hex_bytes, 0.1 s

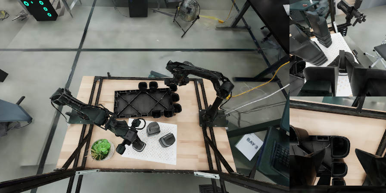R 239 820 492, 0 100 8, 100 0 7, 79. L -31 685 56, 69 61 -39, -49 0 -87, 11. Camera 941, 0 90 43, 100 0 0

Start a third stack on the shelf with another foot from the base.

7FB7FF8498008008000117D080681F8077E180CFFF
